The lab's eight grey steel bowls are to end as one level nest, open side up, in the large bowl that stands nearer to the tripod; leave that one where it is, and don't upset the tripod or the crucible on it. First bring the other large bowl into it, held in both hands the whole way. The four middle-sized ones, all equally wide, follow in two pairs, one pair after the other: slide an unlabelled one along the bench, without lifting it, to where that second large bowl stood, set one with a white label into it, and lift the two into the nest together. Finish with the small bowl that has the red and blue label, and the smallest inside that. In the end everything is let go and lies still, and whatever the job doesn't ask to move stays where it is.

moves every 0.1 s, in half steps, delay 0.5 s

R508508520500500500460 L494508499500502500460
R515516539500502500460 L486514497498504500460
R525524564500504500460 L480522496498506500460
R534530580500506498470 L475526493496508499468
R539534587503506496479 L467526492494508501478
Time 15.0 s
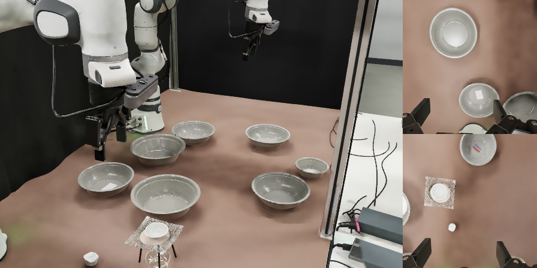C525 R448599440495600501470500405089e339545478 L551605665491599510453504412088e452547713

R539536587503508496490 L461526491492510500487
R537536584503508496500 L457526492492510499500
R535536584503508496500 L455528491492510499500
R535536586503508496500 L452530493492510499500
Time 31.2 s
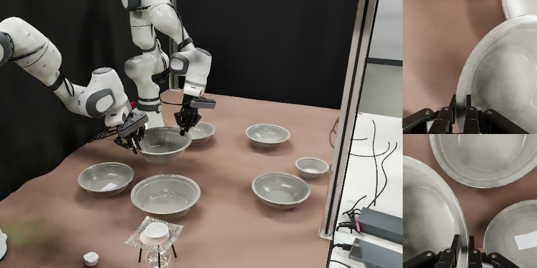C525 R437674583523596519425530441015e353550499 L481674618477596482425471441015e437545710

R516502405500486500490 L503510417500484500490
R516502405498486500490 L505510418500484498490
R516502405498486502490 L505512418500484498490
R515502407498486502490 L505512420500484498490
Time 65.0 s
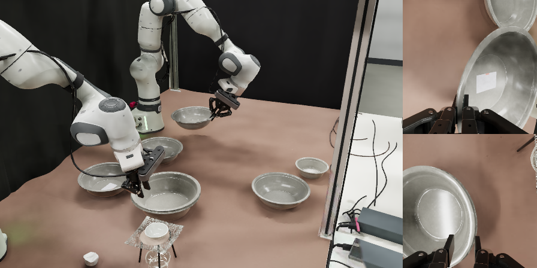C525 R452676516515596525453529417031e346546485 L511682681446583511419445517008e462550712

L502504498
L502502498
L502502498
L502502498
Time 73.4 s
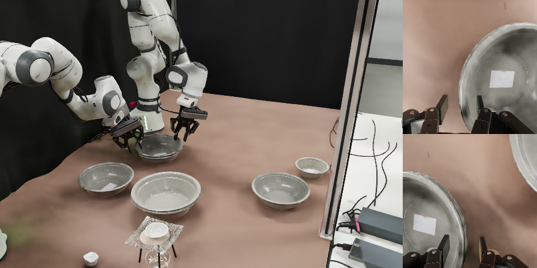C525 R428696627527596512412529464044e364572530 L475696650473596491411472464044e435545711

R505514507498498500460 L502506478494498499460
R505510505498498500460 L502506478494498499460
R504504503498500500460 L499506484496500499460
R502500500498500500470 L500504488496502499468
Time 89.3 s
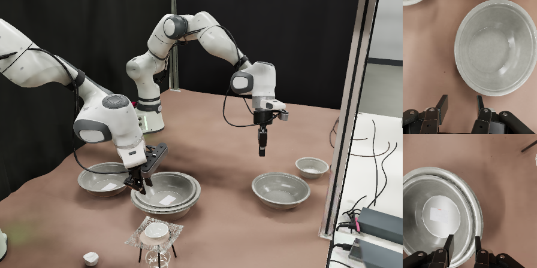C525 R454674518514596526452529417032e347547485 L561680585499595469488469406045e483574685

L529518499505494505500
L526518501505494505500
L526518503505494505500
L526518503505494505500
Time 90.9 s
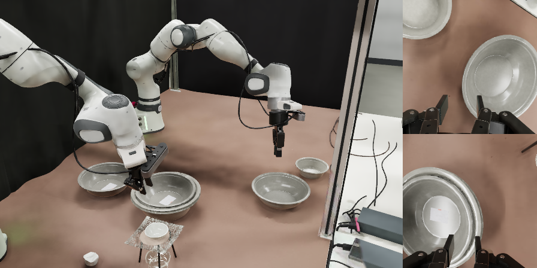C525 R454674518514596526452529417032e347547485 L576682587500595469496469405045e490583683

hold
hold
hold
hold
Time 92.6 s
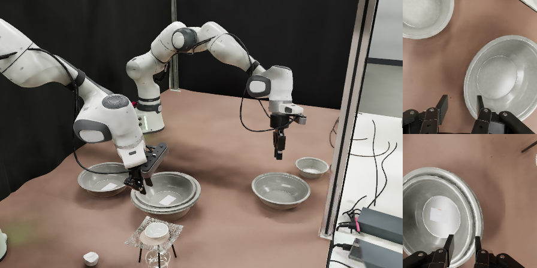C525 R454674518514596526452530417032e347547485 L576685586499596471497471404045e491587681

L521528477495498495500
L520522479497498495500
L517514483
L515512483
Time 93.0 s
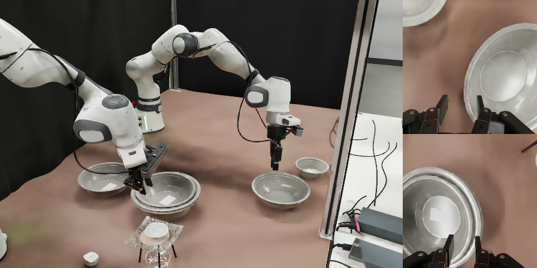C525 R454674518514596526452530417032e347547485 L573696584497596473497473404045e492591679

L515508486
L514508488
L514506488496498497460
L512508490496498497460
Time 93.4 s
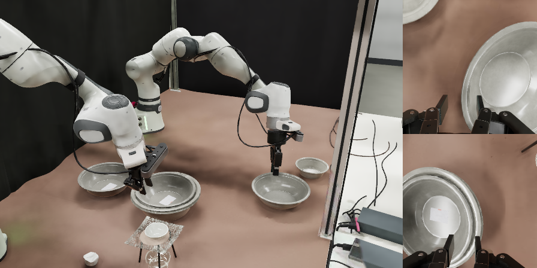C525 R454674518514596526452530417032e347547485 L573700582497596472497472404045e493595677

L512508490496498497460
L508506491496498497468
L503504494498500500478
L501500496498500500487
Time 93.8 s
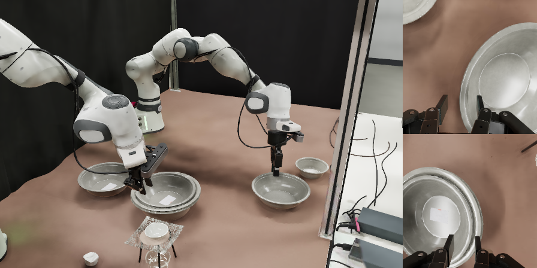C525 R454674518514596526452530417032e347547485 L574700581498596472497472404043e493596677

L498502502500500502489
L497504504500500502489
L497504504500500502490
L497504504
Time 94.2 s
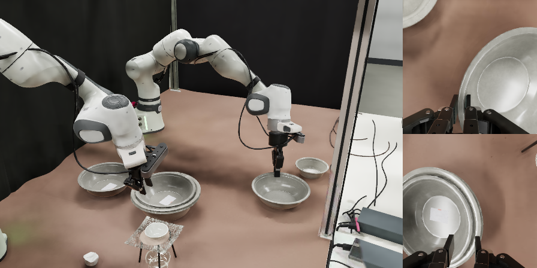C525 R454674518514596526452530417032e347547485 L575701580499596471497471404012e494597676

L497504504
L497504504
L497504504
L480496519500508502490
L463490534500516502490
L439490552500526502490
L416488570502534502490
L401486581504538501490
L392486588504540501490
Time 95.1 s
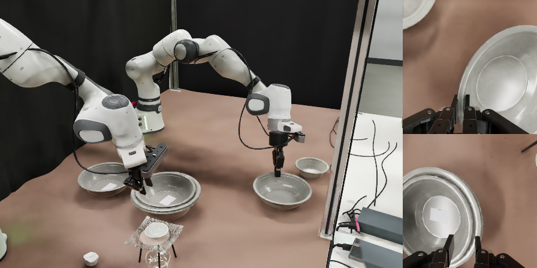C525 R454674518514596526452530417032e347547485 L576701580500596470497470405011e494597677

L387486591504540501490
L387486591504540501490
L387486591502540500490
L388486589502542498490
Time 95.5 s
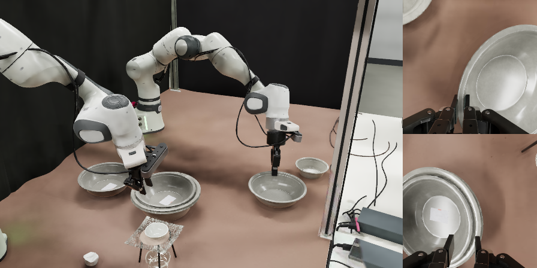C525 R454674518514596526452530417032e347547485 L572701584497595469488469406011e494593680

L390486587502540498490
L390486587502540498490
L390486585502540498490
L393486584500540498490
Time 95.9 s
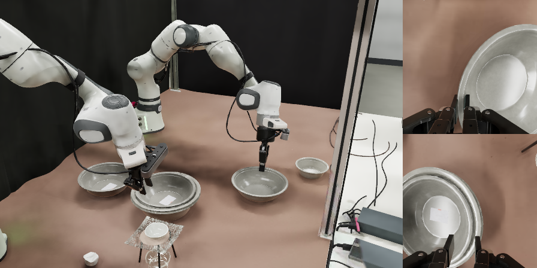C525 R454674518514596526452530417032e347547485 L559701593490595471470470410011e491582687

L393486584500540498490
L393486582500540498490
L393488582500538498490
L394488578500538498490
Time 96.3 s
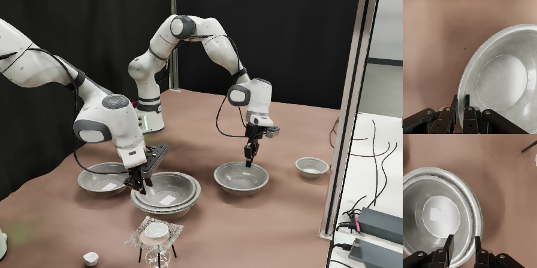C525 R454674518514596526452530417032e347547485 L548701601485595474455470416011e489575692

L396486578501538496490
L396486576501538496490
L398486576499538496490
L398486574499538496490
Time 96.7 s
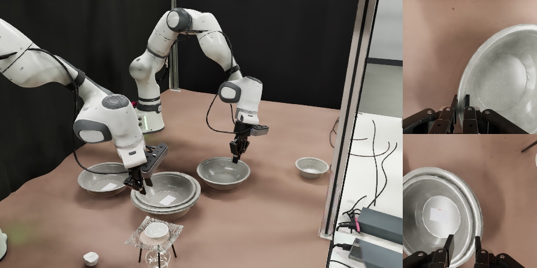C525 R454674518514596526452530417032e347547485 L535701609480595477441469426011e485568697

L400488575499536496490
L400488575501536494490
L403488573501536494490
L403488573501536494490
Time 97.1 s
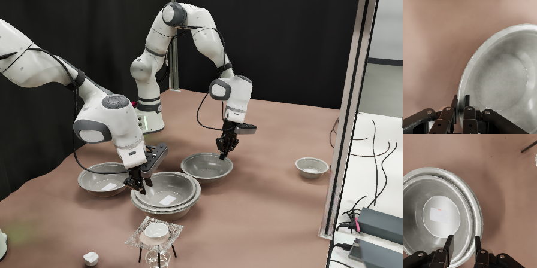C525 R454674518514596526452530417032e347547485 L521701616476595481428469437011e480563700

L403488571499536494490
L405488572499536494490
L407488572500534492490
L409488570500534492490
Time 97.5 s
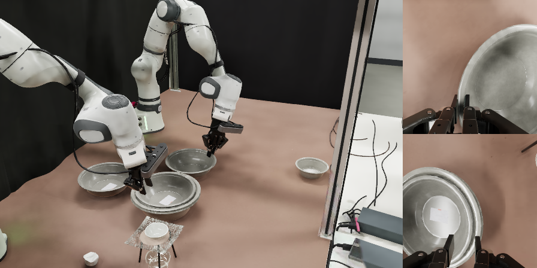C525 R454674518514596526452530417032e347547485 L507701623472595485419468451011e473558702

L411490571500534490490
L420490568502532490490
L431490564502528490490
L457490553502518490490
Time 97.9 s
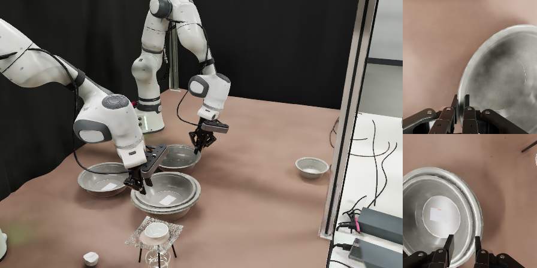C525 R454674518514596526452530417032e347547485 L493701628469594489412467466010e466554704

L480492541501512492490
L494492531500506492490
L499492526499504494490
L499494524499504494526
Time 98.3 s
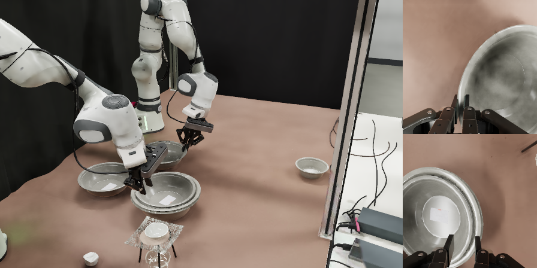C525 R454674518514596526452530417032e347547485 L478700635467594494407467483010e457550704

L499494524501504494526
L500494520501504494525
L504492511499502494516
L504492501499500496507
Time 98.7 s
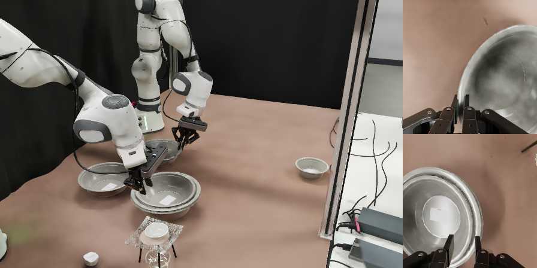C525 R454674518514596526452530417032e347547485 L475700637468595495407468486010e452548704

L503494496
L501498494
L499500496
L499502496
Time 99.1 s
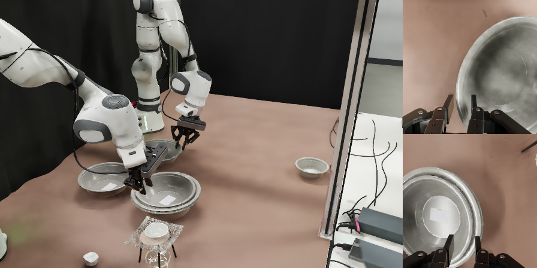C525 R454674518514596526452530417032e347547485 L475700640469595496406469487036e449548705

L499502496
L498502498
L498502498
L503486496
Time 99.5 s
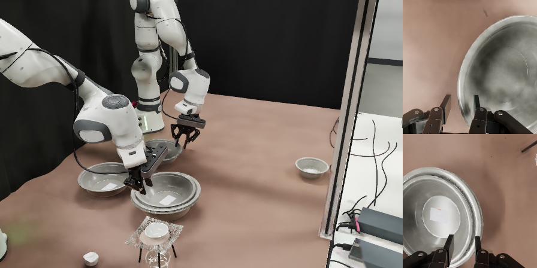C525 R454674518514596526452530417032e347547485 L476699640471596496405471488036e447547705

L509470498
L517450505499496504509
L526432513501494504509
L535432529500486508507
L537440540500480510500
L529458538499482508500
L525468539498482510500
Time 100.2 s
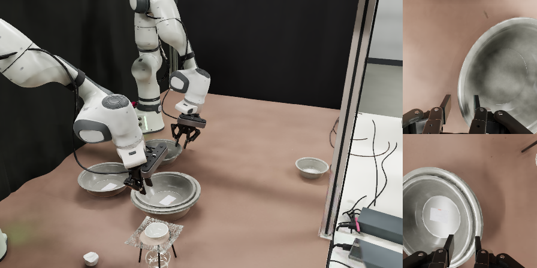C525 R454674518514596526452530417032e347547485 L476698640471595495405470486037e446547706

L520476536498484510500
L516480536500486510500
L514484535500488508500
L511486530501490506500
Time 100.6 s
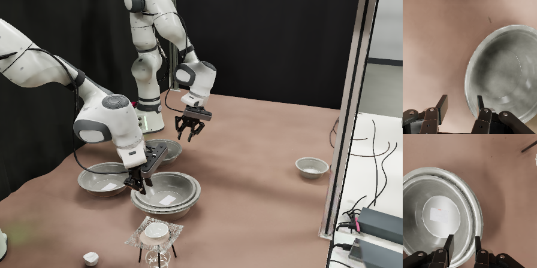C525 R454674518514596526452530417032e347547485 L480690642468594492408467479045e439546708

L505488525499494506500
L503488525499494504500
L505488525501492506500
L507486528501492506500
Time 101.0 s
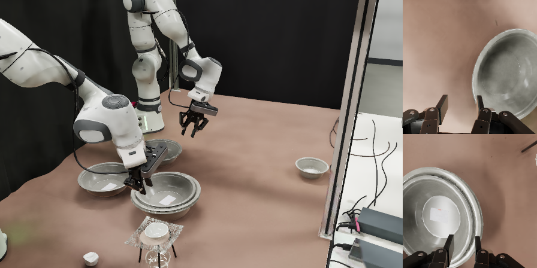C525 R454674518514596526452530417032e347547485 L484687646465593488412463471044e437545709

L505488527501494506500
L502490523
L499490516
L497492514
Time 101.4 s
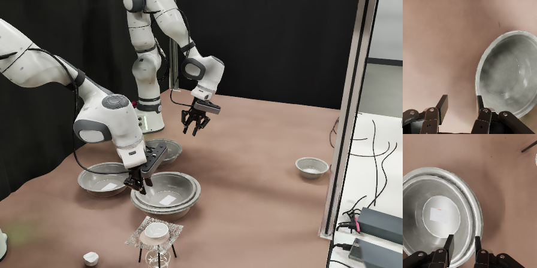C525 R454674518514596526452530417032e347547485 L486686648464592485414461468044e437545710

L497492514
L500494512
L499496508
L499498504
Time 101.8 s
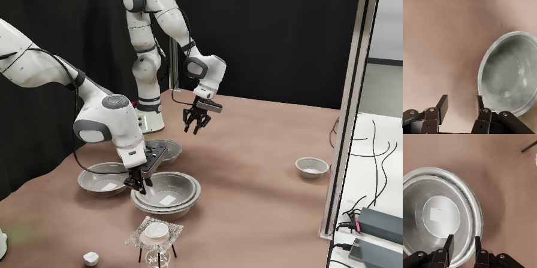C525 R454674518514596526452530417032e347547485 L487686650463592484415460465044e437545710

hold
hold
hold
hold
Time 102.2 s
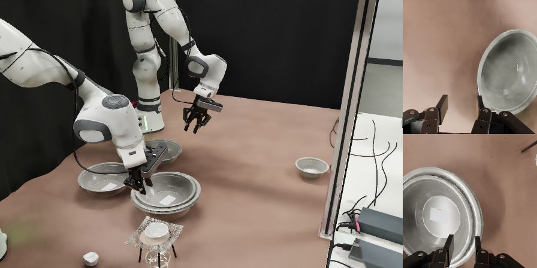C525 R454674518514596526452530417032e347547485 L487685651462591484416459465044e436545710

hold
hold
L487502483
L474502465
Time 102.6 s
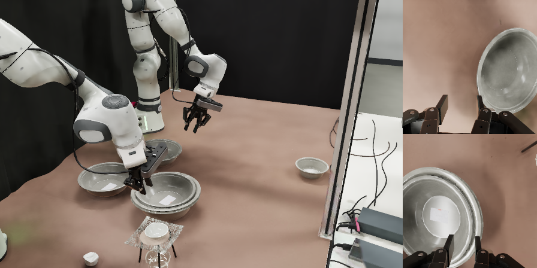C525 R454674518514596526452530417032e347547485 L486684651462591484416459465044e435545710

L457502445498498502500
L450502432497498504500
L445504423
L447504417500496502500
L447506413500496502500
L450506409499496504500
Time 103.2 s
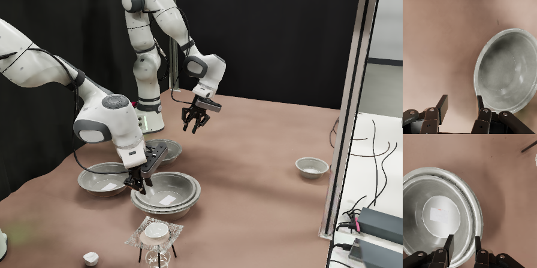C525 R454674518514596526452530417032e347547485 L484685649461591484416458466044e435545710

L451506405497496506500
L451508403497494507500
L449508403497494507500
L447508403497494507500
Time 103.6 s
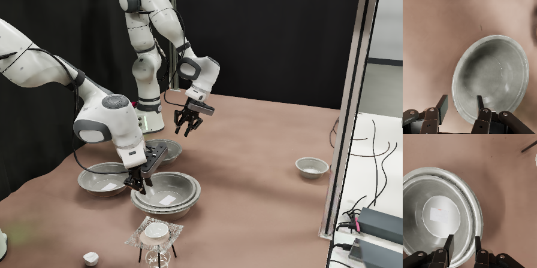C525 R454674518514596526452530417032e347547485 L475684641459590484417456467044e434545709

L445508402497496507500
L446508400497496507500
L446508400497494507500
L446508400497494507500
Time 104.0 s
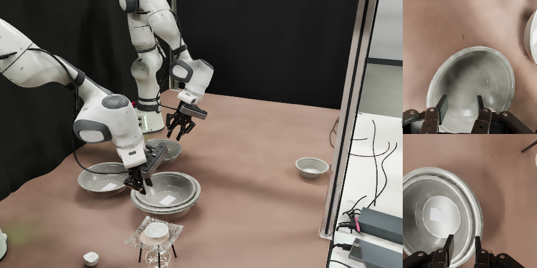C525 R454674518514596526452530417032e347547485 L467684630458589483417455467044e435545707

L444508400497494507500
L444508400497494507500
L444508400499494508500
L447510404499494508500
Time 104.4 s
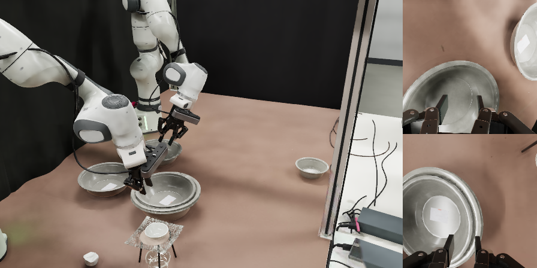C525 R454674518514596526452530417032e347547485 L459685620456588483418452468044e439546705

L463512426499496506500
L470514433499496506500
L475514438
L475514440
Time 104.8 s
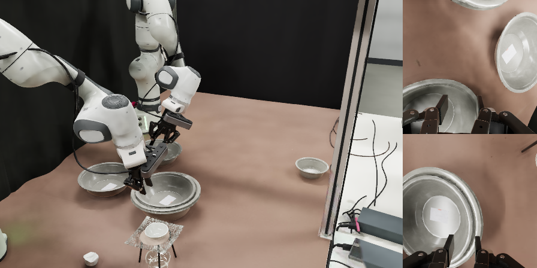C525 R454674518514596526452530417032e347547485 L450684608454586481420450468044e445548702

L476512445
L484512456
L489512461
L493514464502496500500
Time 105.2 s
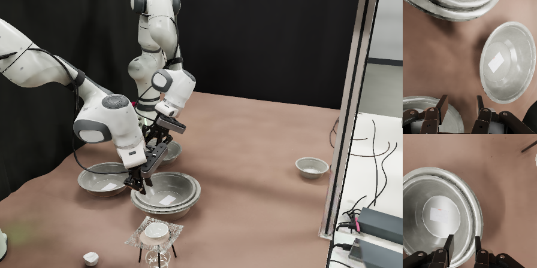C525 R454674518514596526452530417032e347547485 L443684599451585479422447468044e450550698

L493514464
L491514464
L491514464500496500500
L491516464
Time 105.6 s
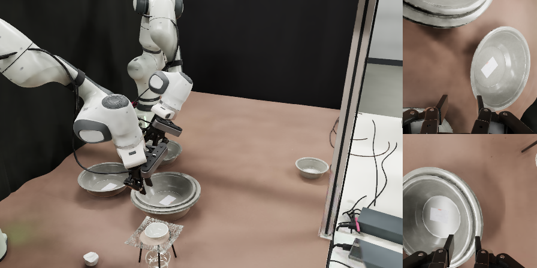C525 R454674518514596526452530417032e347547485 L440684595450584479422446469044e453551696

L494516468
L497516473
L502514478
L504514480
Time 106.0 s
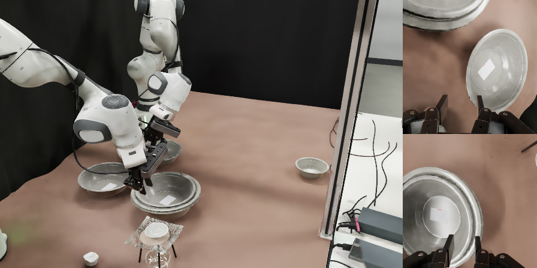C525 R454674518514596526452530417032e347547485 L438684592450584479422445469044e454552694

L504514480
L503512484
L502510488
L501506494
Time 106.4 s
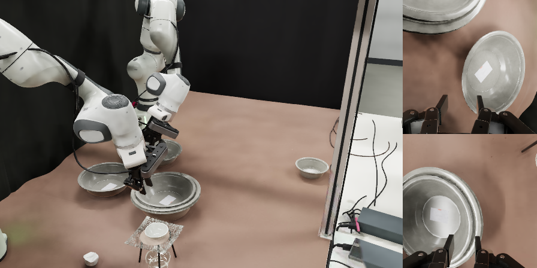C525 R454674518514596526452530417032e347547485 L437684590449583478423445469044e455553693

hold
hold
hold
L502498502
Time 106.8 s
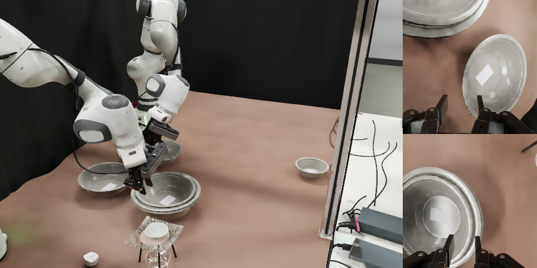C525 R454674518514596526452530417032e347547485 L437685589450584478423446468044e456554692

L501498504
L501498504
L501498504
L501498504
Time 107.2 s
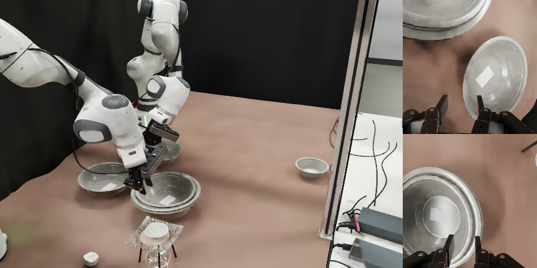C525 R454674518514596526452530417032e347547485 L437686588450584478423445467044e458555691

L501498504
L501498504
L490516498
L477532494
L463556489
L450576484
L448584482501500504500
L450586483503500507500
L463568483501500506500
L475552481
L483536481
L487528481
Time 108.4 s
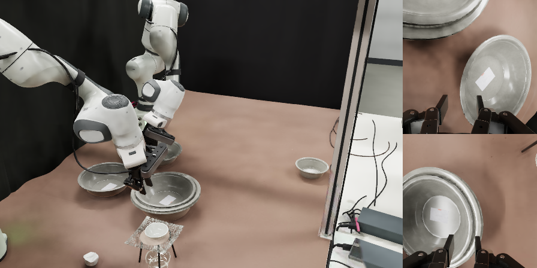C525 R454674518514596526452530417032e347547485 L433692586452585478422447468044e459557687

L491520484
L492516486
L494512489
L496512491
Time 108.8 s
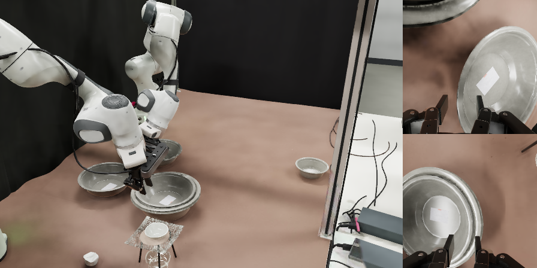C525 R454674518514596526452530417032e347547485 L427701585451584479422446468044e463562681

L495512493502500502460
L497512493502500502460
L495510493502500502460
L497506495502500502468
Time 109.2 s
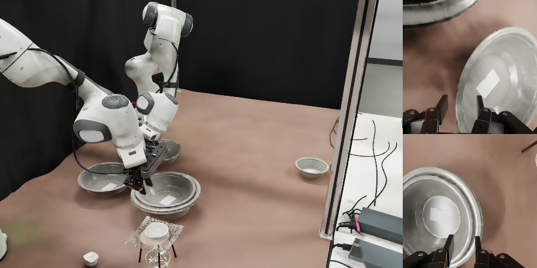C525 R454674518514596526452530417032e347547485 L426702584450584478422446468044e464564679

L498504498500500502477
L500500498500500502487
L500498500500500500493
L500498502500500500493
